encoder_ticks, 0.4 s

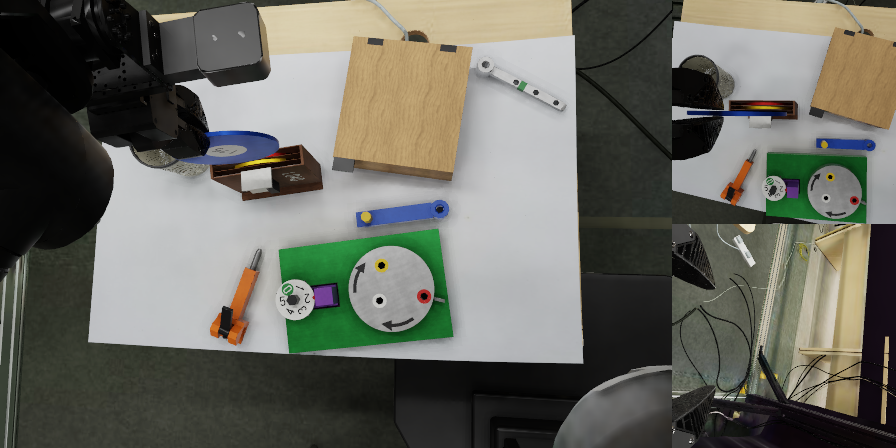R joints 8 -8 -19 -116 11 44 43, 486 -335 195, 79 22 -57, 27 -96 0, 92. L joints 118 75 109 -132 8 37 -71, 297 459 323, 1 0 -100, -99 -14 -1, 5. Camera 147 216 865, 10 17 -98, 3 -99 -17
2134,1962,1832,728,2171,2552,2532,92,3396,2900,3291,550,2137,2469,1236,5

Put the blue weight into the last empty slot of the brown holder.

2134,1962,1832,728,2171,2552,2532,92,3408,2924,3260,570,2129,2468,1271,0
